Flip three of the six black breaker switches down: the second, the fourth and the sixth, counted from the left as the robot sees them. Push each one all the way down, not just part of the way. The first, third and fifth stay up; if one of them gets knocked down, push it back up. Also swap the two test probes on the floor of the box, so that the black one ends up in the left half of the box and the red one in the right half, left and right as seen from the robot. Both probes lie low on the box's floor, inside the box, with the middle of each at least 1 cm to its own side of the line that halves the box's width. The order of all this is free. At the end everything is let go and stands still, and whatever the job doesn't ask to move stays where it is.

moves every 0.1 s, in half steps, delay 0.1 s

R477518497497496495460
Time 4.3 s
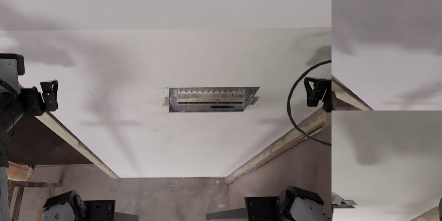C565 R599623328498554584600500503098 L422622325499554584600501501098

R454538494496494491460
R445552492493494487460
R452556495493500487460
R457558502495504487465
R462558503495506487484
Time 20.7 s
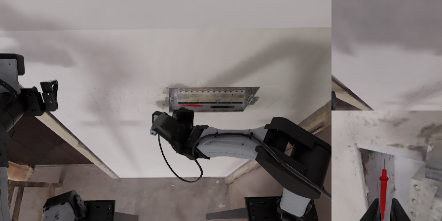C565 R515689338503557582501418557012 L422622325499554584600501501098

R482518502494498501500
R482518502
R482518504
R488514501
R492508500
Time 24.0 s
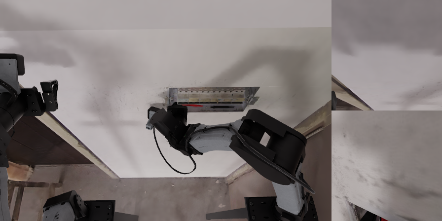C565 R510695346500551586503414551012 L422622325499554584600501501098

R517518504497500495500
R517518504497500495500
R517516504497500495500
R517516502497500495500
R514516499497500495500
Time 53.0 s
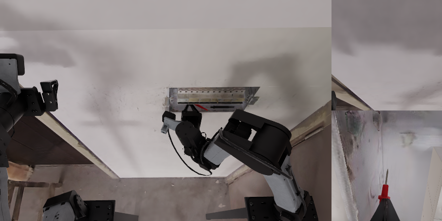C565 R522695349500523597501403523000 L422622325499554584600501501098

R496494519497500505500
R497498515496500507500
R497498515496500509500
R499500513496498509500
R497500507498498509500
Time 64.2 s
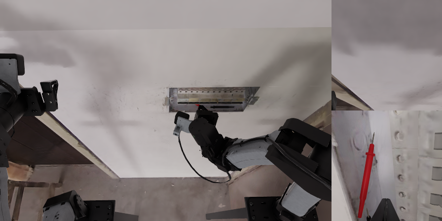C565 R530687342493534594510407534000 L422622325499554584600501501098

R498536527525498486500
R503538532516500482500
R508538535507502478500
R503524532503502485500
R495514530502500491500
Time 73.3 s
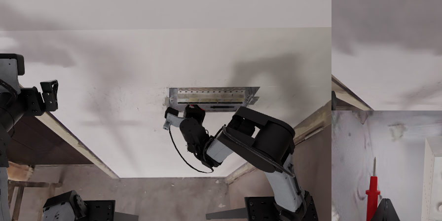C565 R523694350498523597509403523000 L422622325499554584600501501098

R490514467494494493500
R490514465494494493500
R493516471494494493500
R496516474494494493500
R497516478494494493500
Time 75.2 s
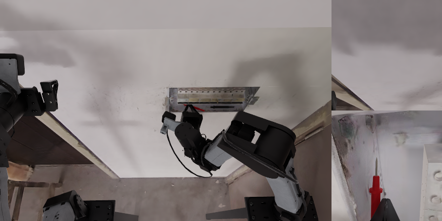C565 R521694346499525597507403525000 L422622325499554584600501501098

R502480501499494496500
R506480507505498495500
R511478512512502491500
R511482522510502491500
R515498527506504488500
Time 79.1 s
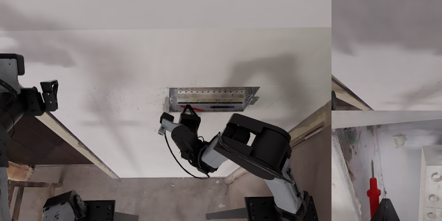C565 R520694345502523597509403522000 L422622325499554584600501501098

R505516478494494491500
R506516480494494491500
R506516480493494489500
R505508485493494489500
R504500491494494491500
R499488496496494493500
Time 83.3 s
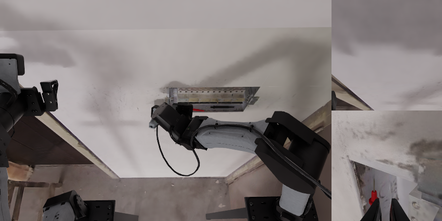C565 R513690342500564577506423564011 L422622325499554584600501501098

R507546504490498494500
R509550504490498494500
R509546502490498494500
R511544502490498494500
R511544502490498492500
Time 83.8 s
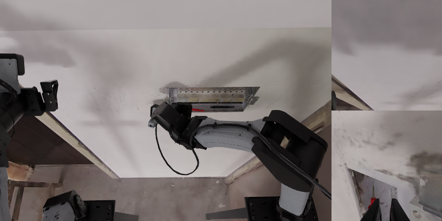C565 R512691342500563577506423563011 L422622325499554584600501501098

R513544501490498492500
R512542499490498494500
R510538500490498494500
R512538499490498494500
R512540499488498494500
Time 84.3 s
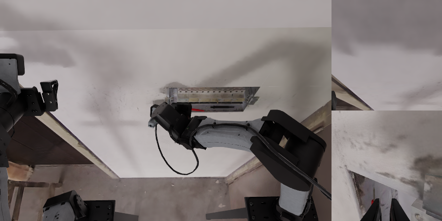C565 R513692343500564577506423564011 L422622325499554584600501501098

R510534498490498494500
R505522497493498496500
R503512495
R503508495
R503508497
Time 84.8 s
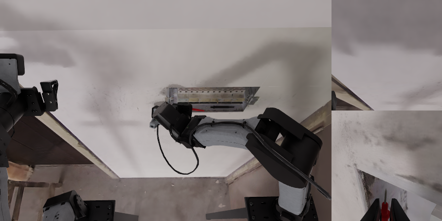C565 R514696343501566575504425566011 L422622325499554584600501501098

R503508497
R503508497
R503508497
R501506498
R501506498
R501506498
R500504498
R500504498
R500504498
R500504500
R500504500
hold
R500504500
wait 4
R500504500
R500506498
R500506498500500500495
R500508498500500500495
R501508498500500500495
R501508498500500500495
R501506498500500500495
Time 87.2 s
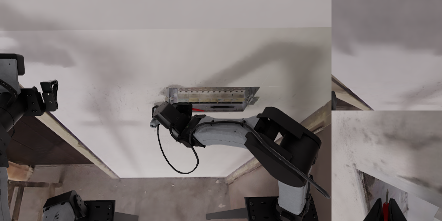C565 R514696343501566575504425566008 L422622325499554584600501501098

R501506498500500500506
R501508498
R501508498
R501508498
R501508498
R501508498
R501508498
R504498499
R504490501504500499500
R506484501508500498500
R508478500512500497500
R510476500514500499500
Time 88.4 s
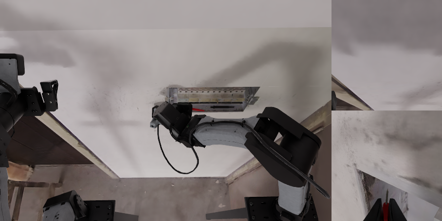C565 R514696343501566575503425566008 L422622325499554584600501501098

R512472497516500498500
R512472499514502499500
R512472499512502497500
R513472501510504498500
R513472501510504500500
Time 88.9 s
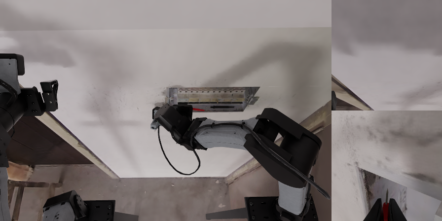C565 R514696343500563577502423563008 L422622325499554584600501501098

R513472501510504500500
R510472500510504500500
R507474503508504500500
R501474506507502503500
R497476505505502505500
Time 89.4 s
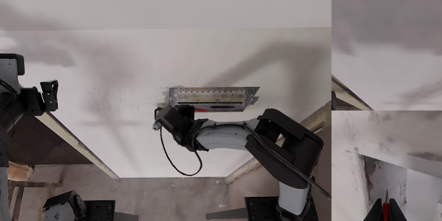C565 R517696343503562578501422562008 L422622325499554584600501501098

R493476506505502505500
R493482506
R495488505
R493492504
R493492504
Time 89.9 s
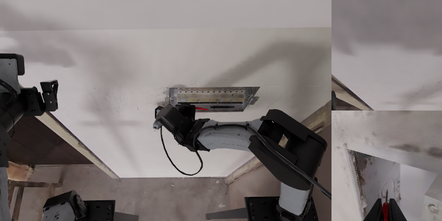C565 R517694343503561579502420561008 L422622325499554584600501501098

R493492504
R493494504
R493492504
R494494501
R496496501
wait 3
R512500506508494498500
R523498509514488499500
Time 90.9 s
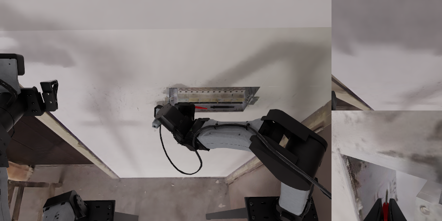C565 R515692344501559581505419559008 L422622325499554584600501501098

R547504508519484492500
R563512506517482484500
R578516509516484482500
R582518508516484480500
R583518503516482480500
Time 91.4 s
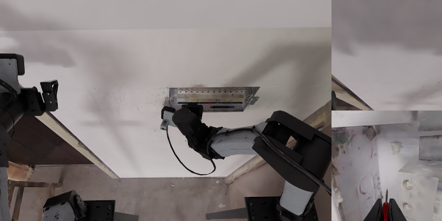C565 R523690346491544589503410544008 L422622325499554584600501501098

R582518501514482482500
R566526499506486482500
R547534499496492482500
R526538498489494486500
R518540496484496491500
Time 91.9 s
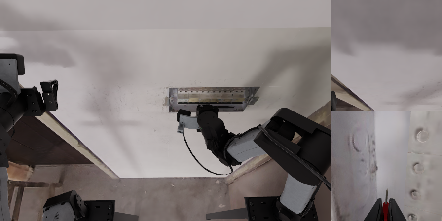C565 R532691347487538592496408538008 L422622325499554584600501501098

R515542494484496491500
R505532497485494497500
R502524500490496500500
R502520500492496502500
R502514501494496501514
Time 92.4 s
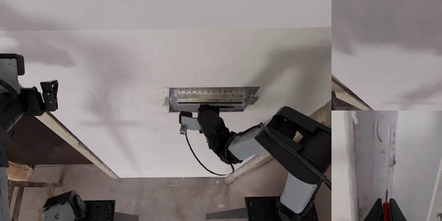C565 R534695347489545589493410544008 L422622325499554584600501501098

R502512501494496501505
R502510501
R504514499494496499500
R504510493
R504504489
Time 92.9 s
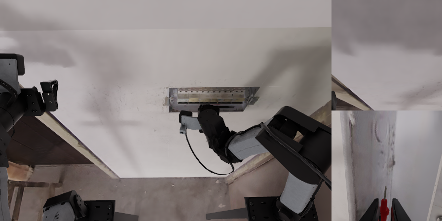C565 R534695347488545588493411545013 L422622325499554584600501501098

R506498480
R508496473
R512496464
R512498454
R522502454487504497500
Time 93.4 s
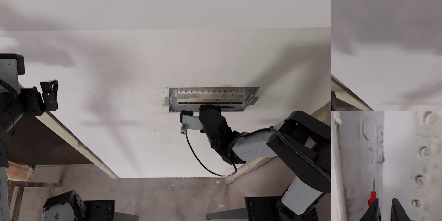C565 R534690344487545588494411544013 L422622325499554584600501501098

R532512460480510494500
R532512468479514497500
R523510476484512502500
R516504488487510505500
R513502493487510505500
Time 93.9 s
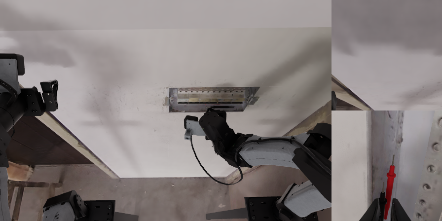C565 R539691337495557582493418556013 L422622325499554584600501501098

R513504495484512504500
R513504495484512504500
R510504498487510505500
R506504501491506506500
R502506501495502505500
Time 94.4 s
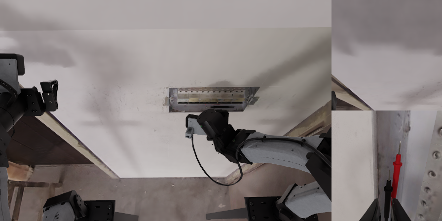C565 R542690336500563577496423563013 L422622325499554584600501501098

R502510501
R502512500
R502512500
R502510500
R501510498
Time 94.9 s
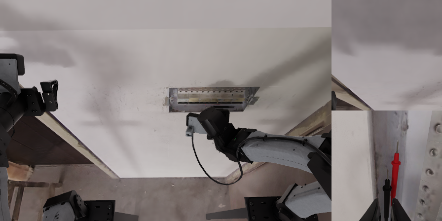C565 R542690336499564577498423564013 L422622325499554584600501501098

R501508498
R501508498
R501506498
R503506497
R503508497
R503506497
R503508497
R503508497
R503506497
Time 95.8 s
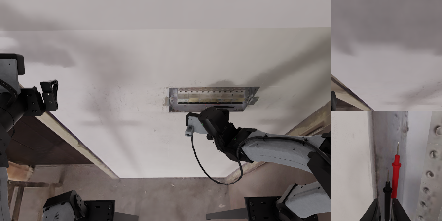C565 R541691336498564576498424564013 L422622325499554584600501501098

R503504497
R503504497
R503504497
hold
hold
hold
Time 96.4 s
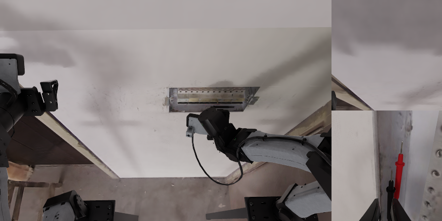C565 R542691336499565576498424565013 L422622325499554584600501501098

R502502518502502500500
R501502531504502499500
R501500533
R495496530
R487490532507498503500
R484494530505496503500
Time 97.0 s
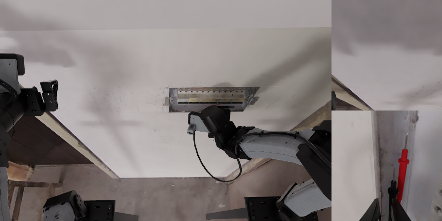C565 R544694339502564577498423564013 L422622325499554584600501501098

R485498524
R484494518
R484496518
R484502520
R485504522
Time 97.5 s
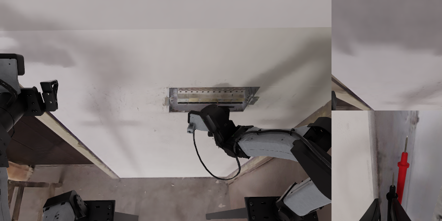C565 R544695340502564577497423564013 L422622325499554584600501501098

R487506522
R487506524
R500500500500500500500
R500500500
R501492494
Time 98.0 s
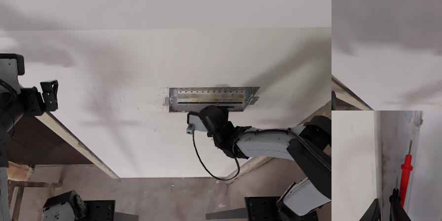C565 R544696340502564577496423564013 L422622325499554584600501501098

R501492494
R499492496
R498488499
R498488499
R499480496504500507500
R500472492507500511500
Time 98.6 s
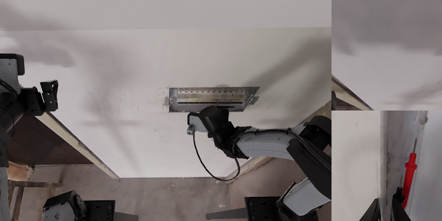C565 R544697339503565576495424565013 L422622325499554584600501501098

R494464493507500511500
R487458499504500509500
R483464506504500507500
R477466516504498507500
R474468518506498507500
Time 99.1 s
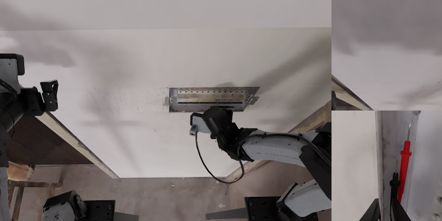C565 R546694338503564576497424565013 L422622325499554584600501501098

R474472522506498507500
R479478523506498507500
R481482523503498505500
R480492521503496503500
R480498521503496503500
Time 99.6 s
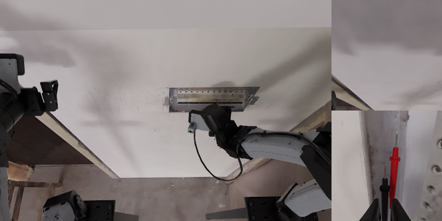C565 R544692340501563577499423563013 L422622325499554584600501501098

R486498518
R487492515
R485488516
R485488514
R485488514
R485488514
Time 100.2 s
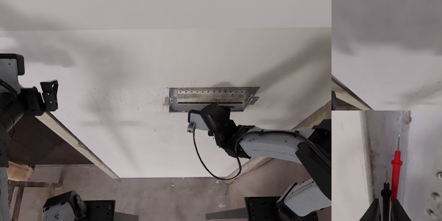C565 R544693340501563577498423563013 L422622325499554584600501501098

R489490513
R494494508
R497498503
hold
hold
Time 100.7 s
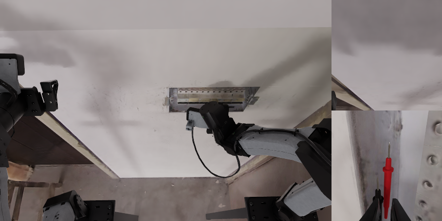C565 R542692342499563578498422563013 L422622325499554584600501501098

hold
R499504502
R497510505
R497516505
R499518504
R500512502
R502510501
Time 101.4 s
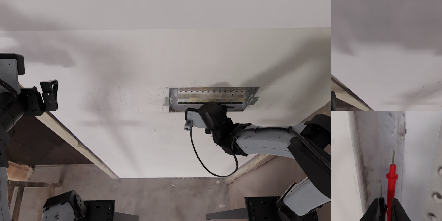C565 R541694343499563578498422563013 L422622325499554584600501501098

R502510501
R502512501
R502514501
R504510499
R503508497
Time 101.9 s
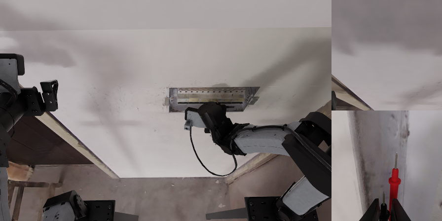C565 R541695344499562579499421562013 L422622325499554584600501501098

R505506497
R505506497
R505506497
R503506497
R503506495
R503506497
R503506497
R503506497
R503506497
R503506497
R503506497
R503506497
R503506497
R503506497
R503506497
R503504497
R503504497
R503506497498500499495
R505508497498500499495
R505506497498500499495
R505506497500500498495
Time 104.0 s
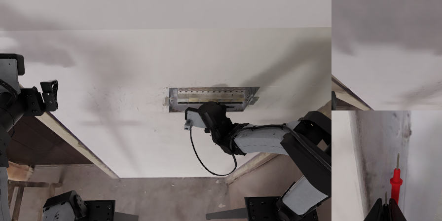C565 R541696344499562578499422562007 L422622325499554584600501501098

R505506497500500500495
R505508497500500498506
R505508497
R505506497
R505498497502500500500
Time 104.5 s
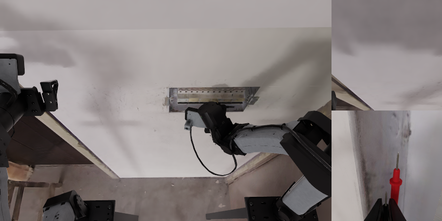C565 R541696344499562579499421562007 L422622325499554584600501501098

R506490499504500499500
R508484498508500498500
R508478498510500500500
R508474498512502499500
R506470499514502499500
R506470499512502499500
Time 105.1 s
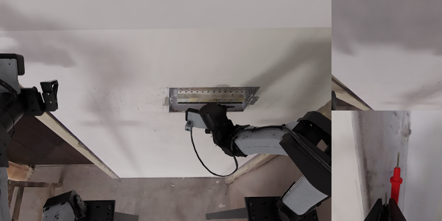C565 R542696344498560580498420560007 L422622325499554584600501501098

R502470501510502500500
R500470502511502502500
R499470502511502502500
R500470502511502502500
R499470502511502502500
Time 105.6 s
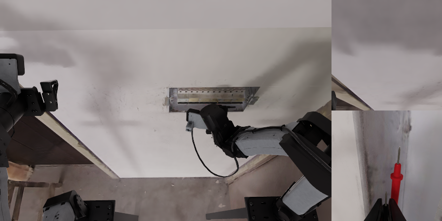C565 R543696344499559581497419559007 L422622325499554584600501501098

R497472503509502502500
R495476505507502503500
R495482503
R494490501
R494496501
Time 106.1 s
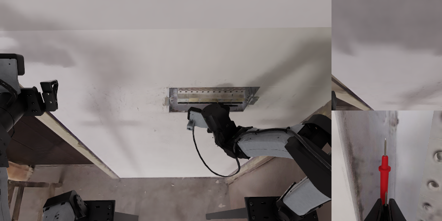C565 R544693344501556583499417556007 L422622325499554584600501501098

R494498501
R496498501
R496498501
R497498503
R497498503
R497498503
R497498503
R497498503
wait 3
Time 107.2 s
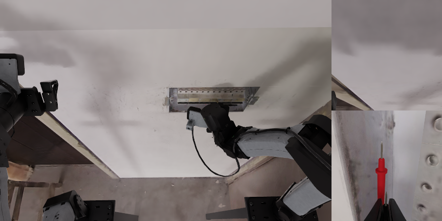C565 R543692344500556583499417556007 L422622325499554584600501501098

hold
R476500502502498500500
R451500503
R435502503504498501500
R436512500
R441514501503504497500
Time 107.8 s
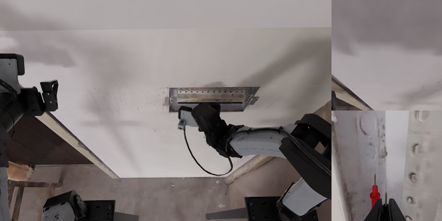C565 R532690345496554584498416554007 L422622325499554584600501501098

R441514501503504497500
R443514503503504497500
R443512503503504497500
R462520503501506498500
R476528502498506499500
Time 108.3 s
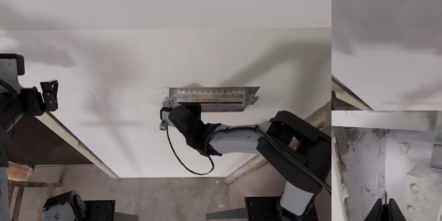C565 R517691345494552585497415552007 L422622325499554584600501501098

R496534501493506497500
R504538501491506496500
R506534501491504498500
R504532501491502498500
R506530501493502497500
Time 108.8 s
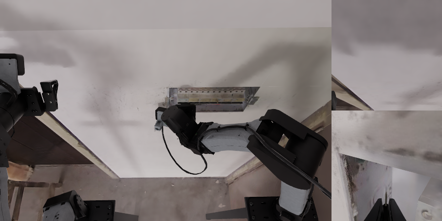C565 R516693345497555583497416555007 L422622325499554584600501501098

R504528499
R504524501495500497514
R505520503495500497506
R505520503
R504522501
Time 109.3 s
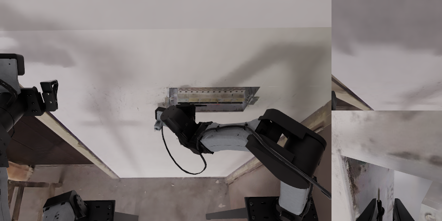C565 R516694345497555583498417555013 L422622325499554584600501501098

R505520495
R506516488
R506508482
R505498476
R505486468
